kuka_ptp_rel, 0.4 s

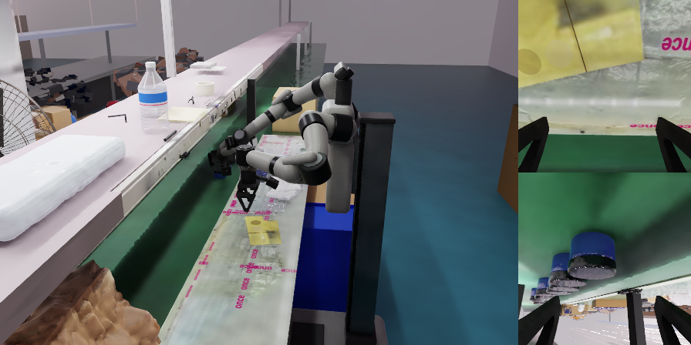R joints -58 41 -77 -70 -51 18 -60, 553 -378 86, 32 -59 -74, 88 48 0, 76. L joints -9 75 -12 -141 -27 -49 -87, 312 183 137, 2 0 -100, -2 100 0, 89. Camera 41 1729 834, 14 -93 -34, -99 -15 0

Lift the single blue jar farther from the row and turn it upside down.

R: PTP_REL {A1 1.17, A2 0.21, A3 0.63, A4 3.89, A5 -2.27, A6 -1.56, A7 2.94}
R: GRIP(76.8)
